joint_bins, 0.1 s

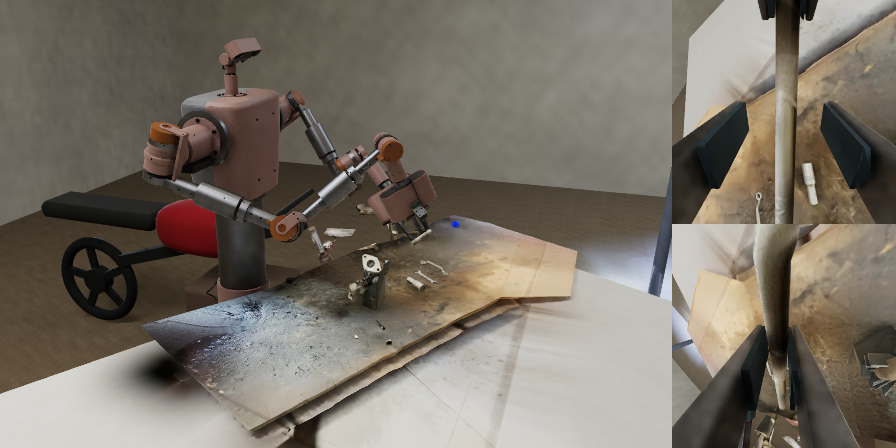R joints 162 -95 -113 -62 31 103 83, 624 -70 257, 35 29 -89, -69 -57 -45, 13. L joints -127 -102 152 -93 5 86 -7, 595 -10 227, 68 -26 -69, -68 -58 -45, 50. Camera 941 -1679 865, -32 88 -34, 94 34 0

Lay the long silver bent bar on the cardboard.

129 128 128 129 128 128 128 0 128 128 128 128 128 128 128 164
